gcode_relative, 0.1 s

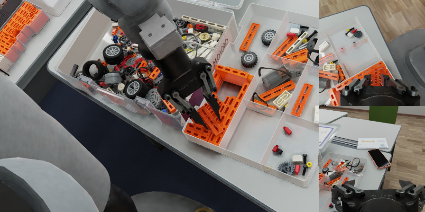R 301 -333 183, 79 19 -58, 26 -97 3, 101. L 267 -64 49, -17 -33 -93, -89 46 0, 25. Camera 67 -355 715, 24 50 -84, 50 -80 -33

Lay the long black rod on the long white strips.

T2 G91 G1 X-1.7 Y-0.2 Z0.7 A0.0 B0.0 C0.0 S25.5
